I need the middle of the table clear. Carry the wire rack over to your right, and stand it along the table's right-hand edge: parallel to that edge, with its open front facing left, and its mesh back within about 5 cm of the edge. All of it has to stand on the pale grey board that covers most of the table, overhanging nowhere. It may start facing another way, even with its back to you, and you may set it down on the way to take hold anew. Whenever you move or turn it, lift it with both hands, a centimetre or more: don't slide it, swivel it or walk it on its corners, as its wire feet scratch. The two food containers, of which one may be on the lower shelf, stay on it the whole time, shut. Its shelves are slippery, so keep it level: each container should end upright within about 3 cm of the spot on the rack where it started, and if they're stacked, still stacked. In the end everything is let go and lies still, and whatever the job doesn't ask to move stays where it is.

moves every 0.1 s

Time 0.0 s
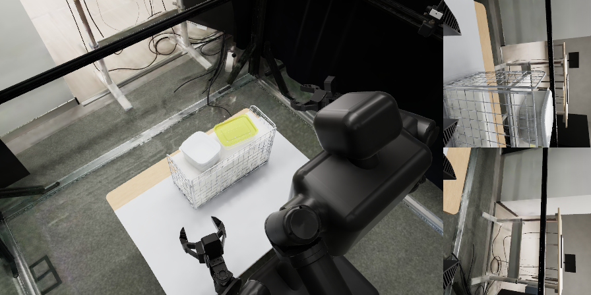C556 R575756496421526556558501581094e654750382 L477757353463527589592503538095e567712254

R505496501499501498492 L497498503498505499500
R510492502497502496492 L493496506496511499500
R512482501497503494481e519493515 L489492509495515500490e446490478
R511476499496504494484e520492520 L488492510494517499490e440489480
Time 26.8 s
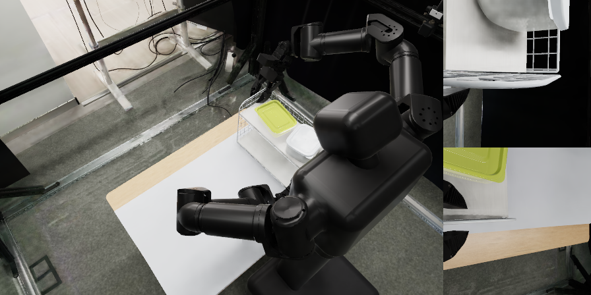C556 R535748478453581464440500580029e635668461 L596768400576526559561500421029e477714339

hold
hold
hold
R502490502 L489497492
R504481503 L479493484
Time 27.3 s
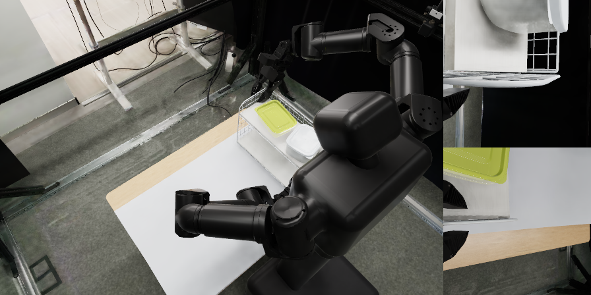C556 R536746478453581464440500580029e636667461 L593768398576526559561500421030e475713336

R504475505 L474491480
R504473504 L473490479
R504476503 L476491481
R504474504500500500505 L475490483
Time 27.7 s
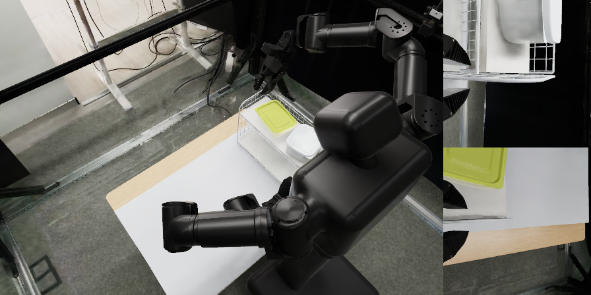C556 R539737480453581465440501580029e639663460 L582764390576526559561500421030e469705323

R506473504500500500505 L473488483
R504475505 L475490487
R507474507500500501517 L473485495500499501520
R510470509500500500516e510498498 L467479500501500501520
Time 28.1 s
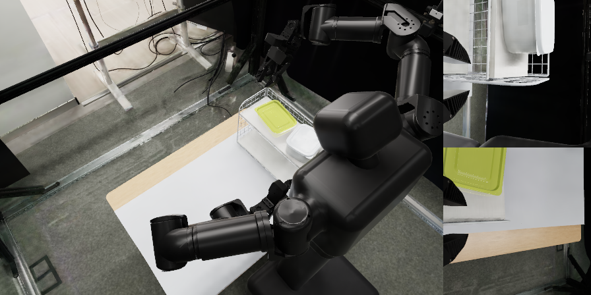C556 R542727482454581464440501580041e642660459 L571759385577526559561499421039e467697310

R512468513501501501533e511499498 L464475508501500500535
R511471511500500502525 L465476512501499500526
R507484507500500500517 L479484509502499501517e503490479
R501492504501500501507 L493494504501499501506e502498490
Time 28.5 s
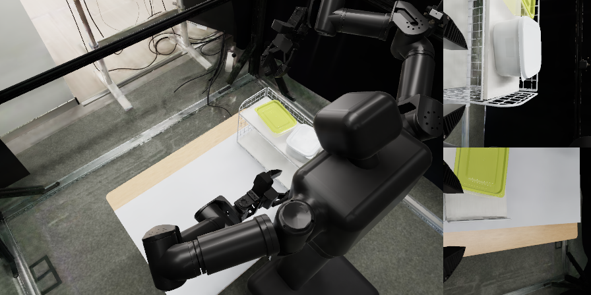C556 R546719486453581464440500580068e645659458 L560752388576526559562500421068e467690299

hold
hold
hold
hold
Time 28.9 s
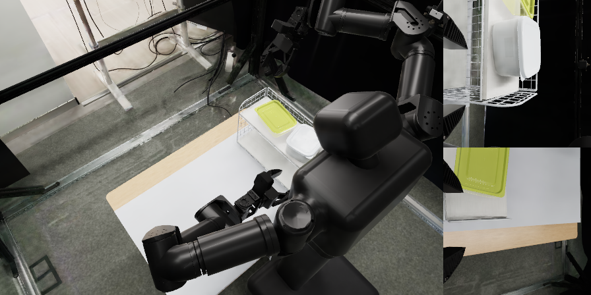C556 R546718486453581465440500580069e645659458 L561752388576526559562500421069e467690299

hold
hold
hold
hold
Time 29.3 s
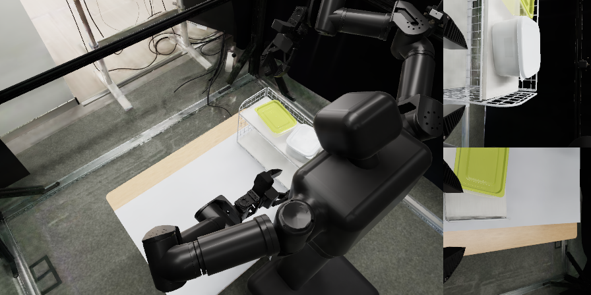C556 R546718486453581465440500580069e645659458 L561751388576526559562500421069e467690299

hold
hold
hold
hold
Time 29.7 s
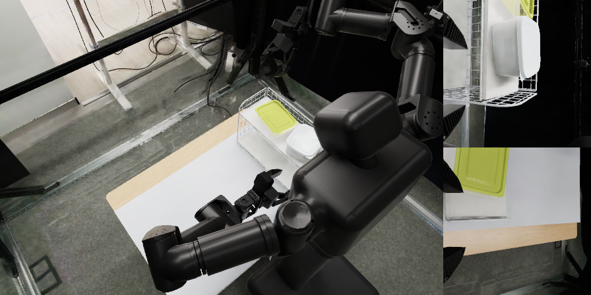C556 R546718486453581465440500580069e645659458 L561751388576526559562500421069e467690299

done
